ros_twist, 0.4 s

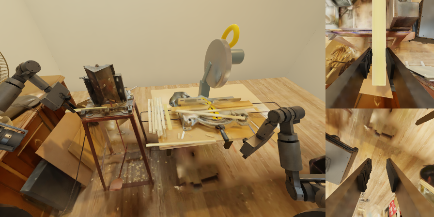R 471 -461 48, 1 -1 -100, 53 -85 1, 26. L 713 561 151, 6 -42 -91, -99 -15 0, 23. Base. Camera 60 -3 747, 75 0 -66, 1 -100 0

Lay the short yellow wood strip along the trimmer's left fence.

right_twist: {linear: {x: 0.000, y: 0.054, z: 0.006}, angular: {x: -0.01, y: 0.00, z: 0.38}}
right_gripper: {position: 0.026}
left_twist: {linear: {x: 0.006, y: -0.034, z: -0.015}, angular: {x: 0.00, y: 0.00, z: 0.00}}
left_gripper: {position: 0.013}
cmd_vel: {linear: {x: 0.000, y: 0.000}, angular: {z: 0.000}}
